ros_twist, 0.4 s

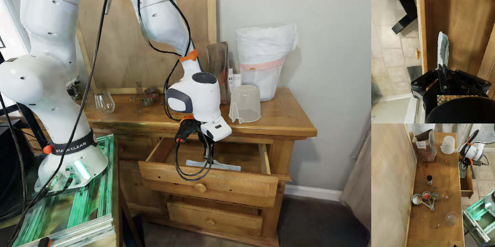R 440 -86 -109, 9 13 -99, 57 81 16, 9. Camera 207 -601 352, 25 85 -46, 94 -33 -10

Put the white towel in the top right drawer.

twist: {linear: {x: 0.001, y: 0.001, z: -0.017}, angular: {x: 0.00, y: 0.00, z: 0.00}}
gripper: {position: 0.000}
